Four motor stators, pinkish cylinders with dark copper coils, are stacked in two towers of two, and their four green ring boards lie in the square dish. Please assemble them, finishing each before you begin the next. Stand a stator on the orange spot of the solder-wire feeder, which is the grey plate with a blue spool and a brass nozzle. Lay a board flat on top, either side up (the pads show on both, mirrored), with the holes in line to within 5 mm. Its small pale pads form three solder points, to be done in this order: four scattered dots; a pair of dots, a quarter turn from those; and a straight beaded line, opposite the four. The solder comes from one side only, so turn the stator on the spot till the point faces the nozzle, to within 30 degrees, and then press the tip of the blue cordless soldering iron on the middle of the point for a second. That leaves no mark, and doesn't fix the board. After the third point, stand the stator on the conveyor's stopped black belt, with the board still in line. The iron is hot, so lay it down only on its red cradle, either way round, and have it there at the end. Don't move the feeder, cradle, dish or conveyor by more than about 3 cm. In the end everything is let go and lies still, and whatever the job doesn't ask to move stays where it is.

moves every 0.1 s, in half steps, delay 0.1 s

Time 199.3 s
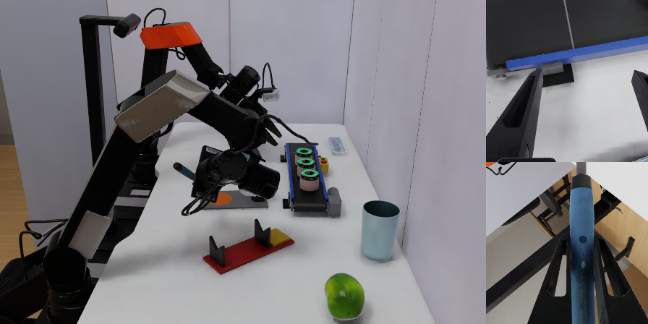C523 R472614492460551576480576439015 L524625582573566484478500402063

L474500576501480506500
L476500576500480504500
L474502576498480505500
L473502575499480507500
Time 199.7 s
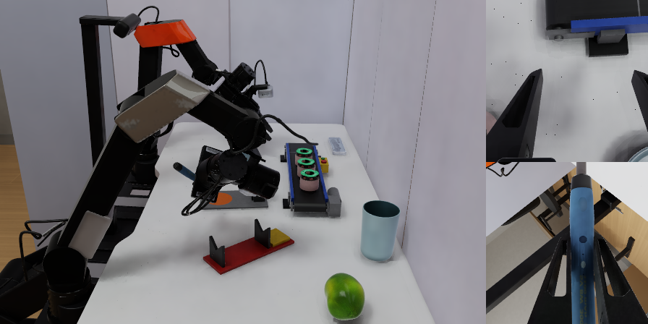C523 R472614492460551576480576439015 L519626596571570494491501400063

L473502575499480507500
L476502567498482505500
L478502560500484504500
L482502549500488504500
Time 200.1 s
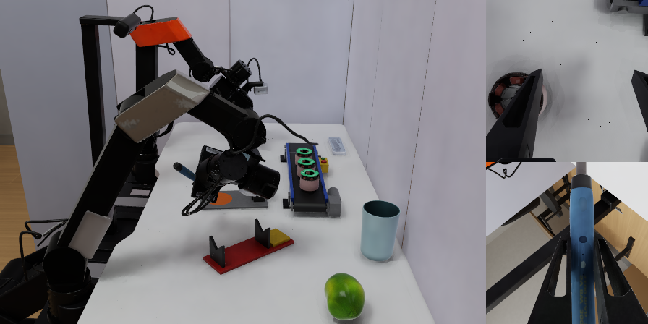C523 R472614492460551576480576439015 L514627609568573502503500400063

L486500539499492503500
L490500533498492501500
L489500526498494501500
L492500521499496503500
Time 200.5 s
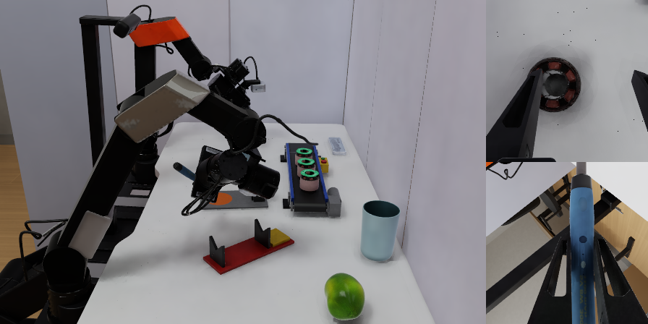C523 R472614492460551576480576439015 L512628617566575506509500400063

L492500517
L494500516500496500500
L494500516500496500500
L494498516498496501500
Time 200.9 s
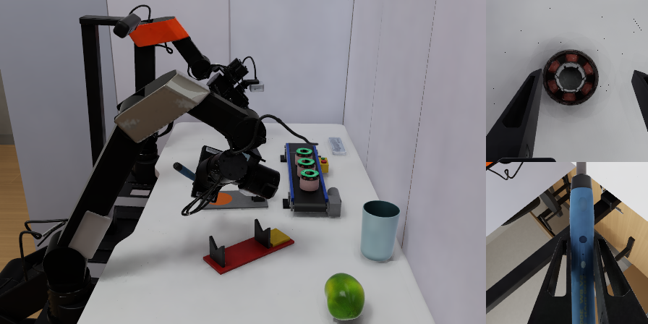C523 R472614492460551576480576439015 L511628619565576507511500401063

L496498510
L498498505
hold
hold
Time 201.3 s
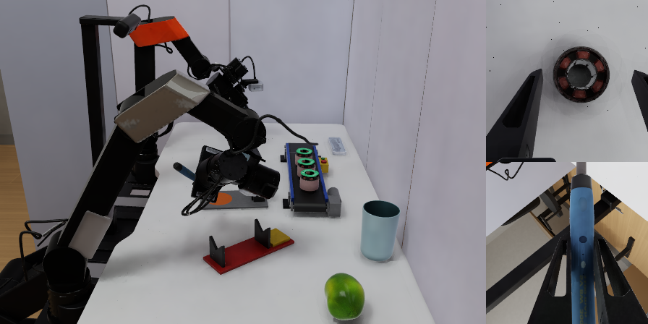C523 R472614492460551576480576439015 L510629621564576508512500401063

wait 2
L506514504
L514532507
L511548506
L504558505
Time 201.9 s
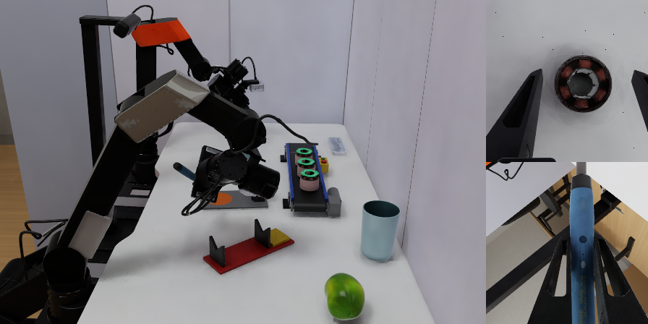C523 R472614492460551576480576439015 L512630622566574508512500401063

L499552503
L498542501
L497526499500500504472
L497514499499500503472
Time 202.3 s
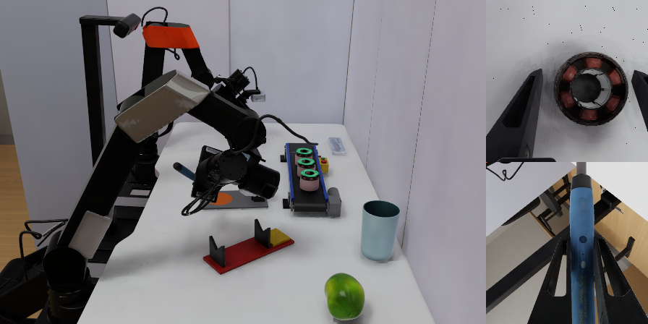C523 R472614492460551576480576439015 L512638622565576508512500401052

L499506498501500502484
L499506498501500502492
L499504498500500500492
L498504501500498500492
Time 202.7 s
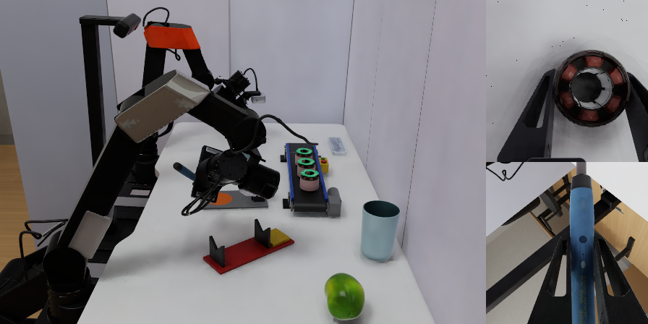C523 R472614492460551576480576439015 L512638622565576508512500401044

L498492501
L498480501
L498460501
L502442499
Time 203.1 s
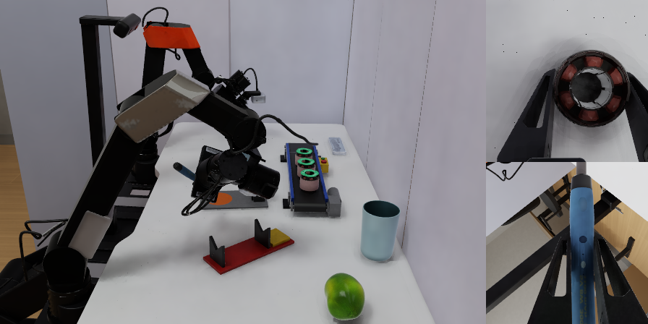C523 R472614492460551576480576439015 L510638622561579507512500401044

L509446501501500493490
L512462502501500491490
L504482500
L504488500
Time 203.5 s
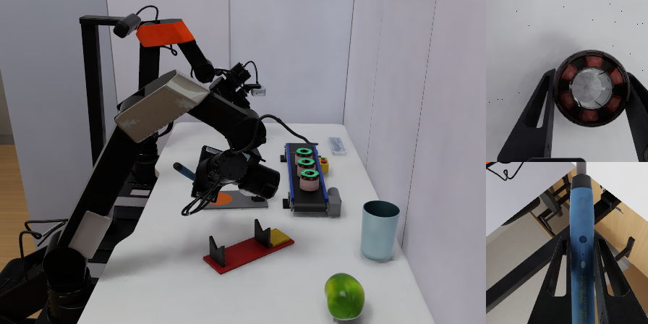C523 R472614492460551576480576439015 L511633622562578507512500401044

L505488502
L504488500
L504490500
L504492500
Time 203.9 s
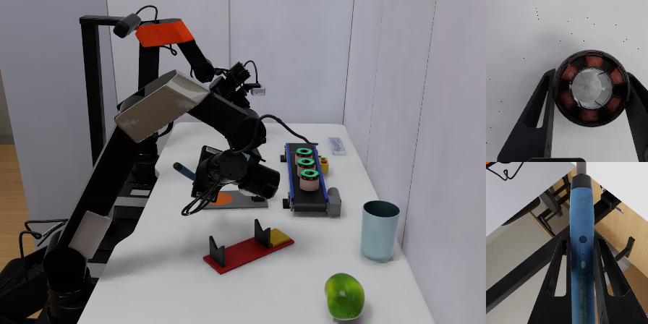C523 R472614492460551576480576439015 L511632622563577508512500401044

L503496501
hold
hold
hold
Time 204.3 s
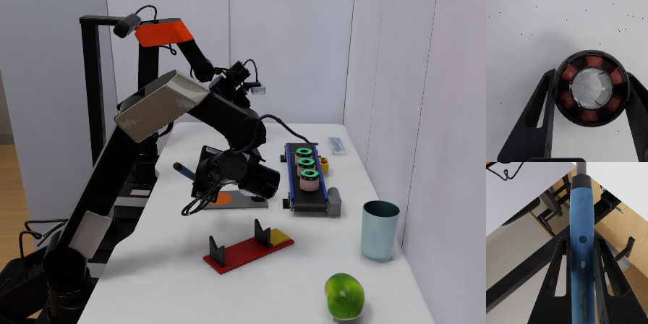C523 R472614492460551576480576439015 L512631622564577508512500401044

hold
L494498481500504500490
L490494461500506500490
L484490437500512500490
L480488422500516500490
L480488428500514500490
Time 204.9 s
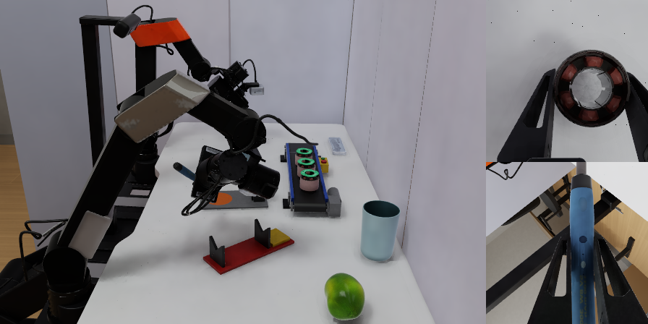C523 R472614492460551576480576439015 L510630614564577505508500400044

L480488428500514500490
L479488424500516500490
L477488416500518500490
L485492444500512500490
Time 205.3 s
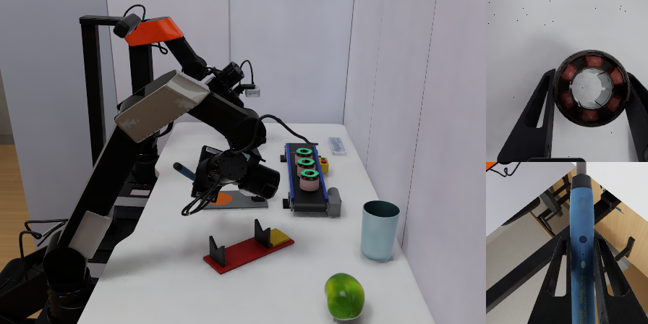C523 R472614492460551576480576439015 L506628603564577501501500400044

L486494443500512500490
L483494435500512500490
L478494418500518500490
L485496444500514500490
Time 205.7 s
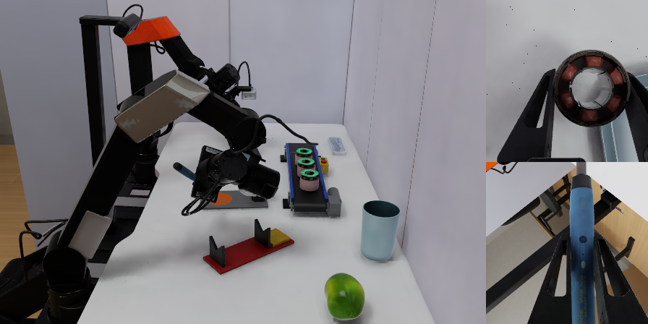C523 R472614492460551576480576439015 L503627590564576495493500400044

L485498444500512500490
L481498434501512502490
L477500416501518502490
L485502444501512502490
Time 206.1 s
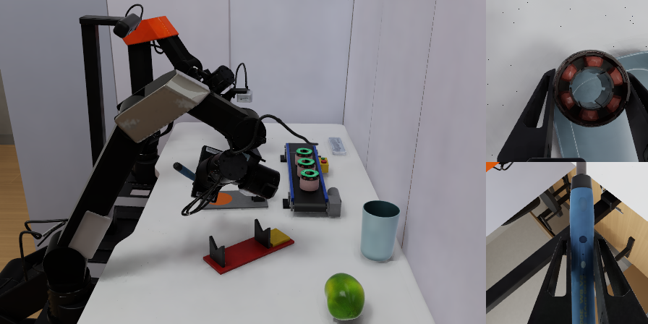C523 R472614492460551576480576439015 L501626579564576490485500401044

L483506444501512502490
L480506437501512502490
L476506419501518502490
L483506444503512501490
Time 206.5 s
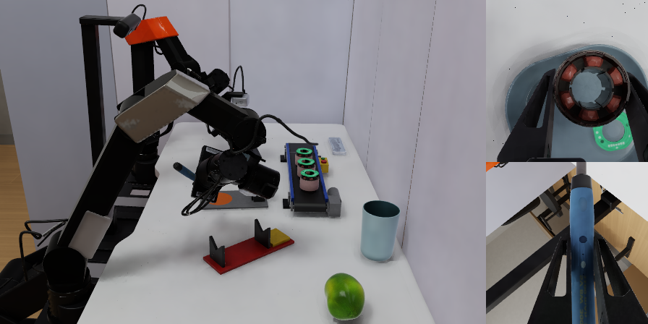C523 R472614492460551576480576439015 L498625568563576485478499402044

L483508444503512501490
L480508437503512503490
L476508419501516502490
L484508446503512501490
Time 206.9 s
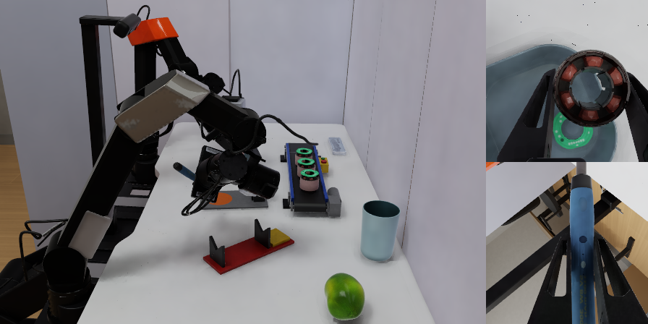C523 R472614492460551576480576439015 L495625558562576482472499404044

L482512447503512503490
L480510437503512501490
L476512419501516502490
L482514447503510501490
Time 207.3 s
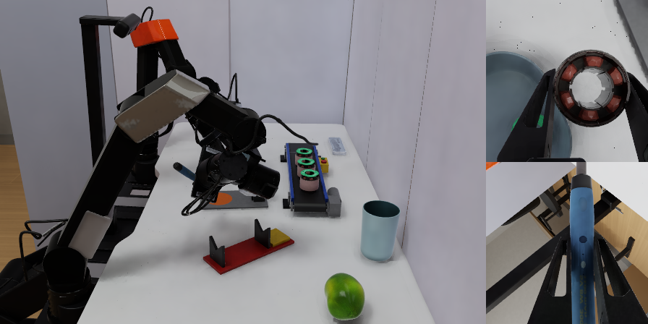C523 R472614492460551576480576439015 L492625547561576477465499406044

L483516449503510503490
L480516437503512501490
L475516421503516501490
L481516450503510501490
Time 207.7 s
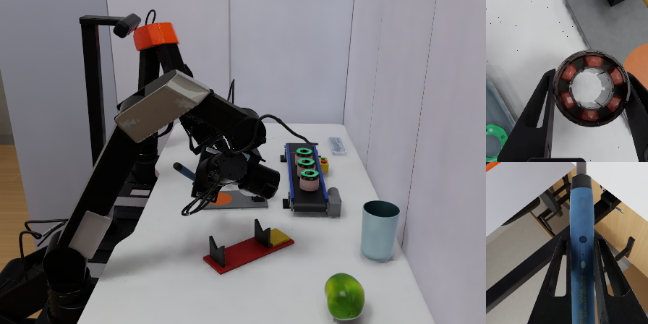C523 R472614492460551576480576439015 L489627534558576472457499410044

L482520453504508500490
L483520451503510501490
L481520445503512501490
L486518467503508501490
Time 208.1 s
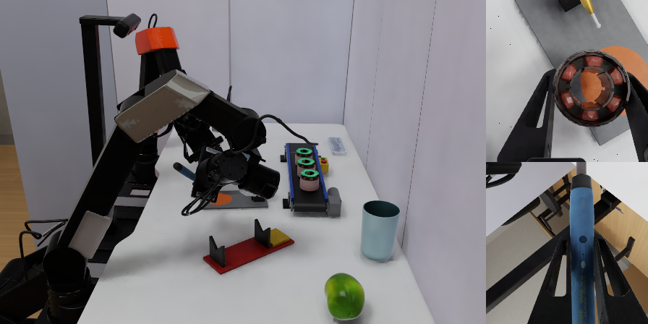C523 R472614492460551576480576439015 L487629525557576469453500412044

L489522474
L491522478503504501490
L491524478
L492520486
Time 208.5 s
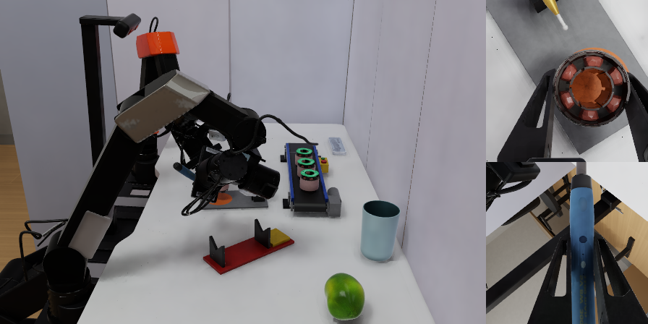C523 R472614492460551576480576439015 L486632522556576468451500413044

L494518492500504500490
L496518495
L496520500
L496520502
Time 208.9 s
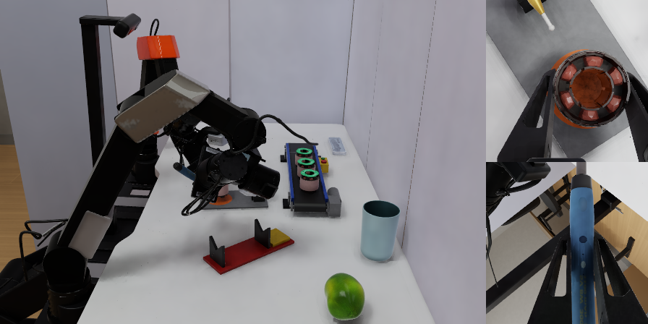C523 R472614492460551576480576439015 L485634520556576467450499413044

L496520502
L498520501
L496516502503502501524
L496510500503502501524
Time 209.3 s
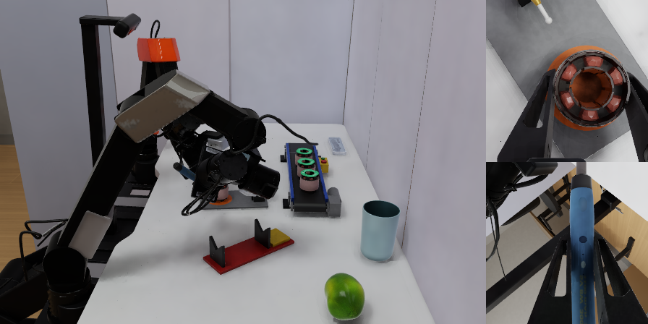C523 R472614492460551576480576439015 L485636520556576466450499414047

L494508501505502502517
L494510502
L496510502
L497510503
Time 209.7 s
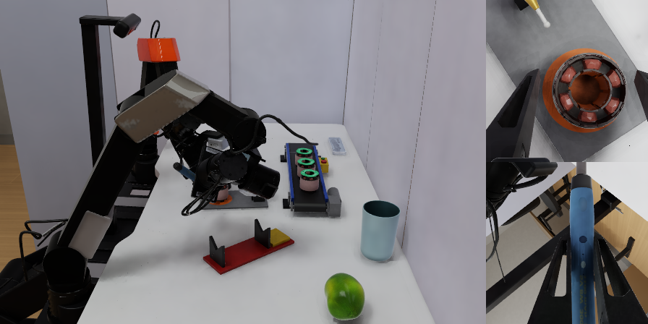C523 R472614492460551576480576439015 L485636520556575466450499414067

L497508503
L496506502
L498504501
hold
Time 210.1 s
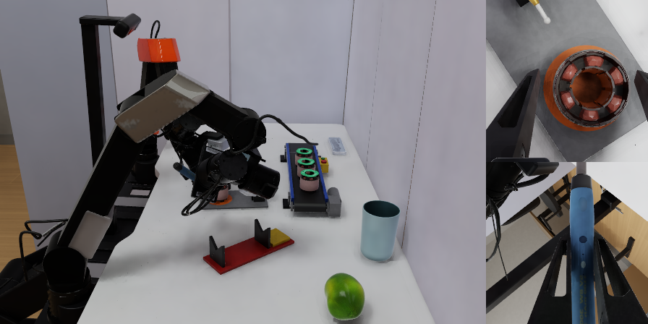C523 R472614492460551576480576439015 L485637520556576467449500414067

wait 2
L493490503
L486480508
L479464511
L472448512496502500500
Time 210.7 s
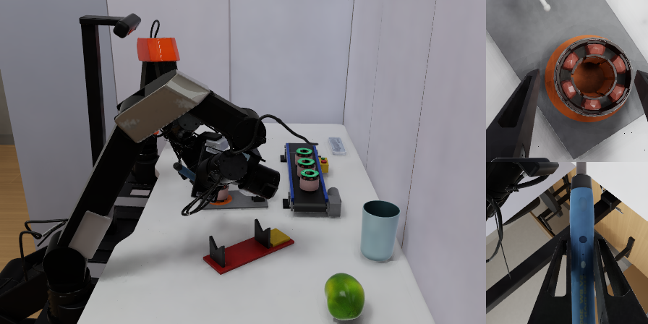C523 R472614492460551576480576439015 L483636522554578469449501414067

L472444516499516503482
L473444518501526506482
L489456531501528506490
L503470542501528506500
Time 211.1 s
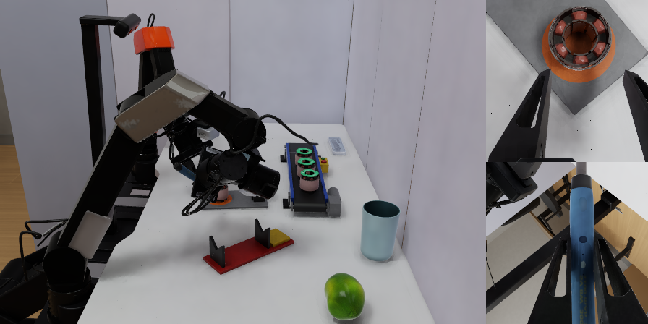C523 R472614492460551576480576439015 L477629524546581463437501423050

L513482555503526507500
L513490562508528508500
L515490561509528507500
L515492561509528507500
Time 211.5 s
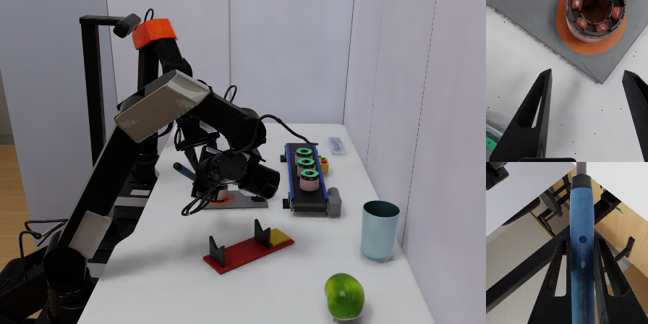C523 R472614492460551576480576439015 L477627535530586458418500443050

L515494561509528507500
L517494560509528505500
L518496558509528505500
L516498558510528504500
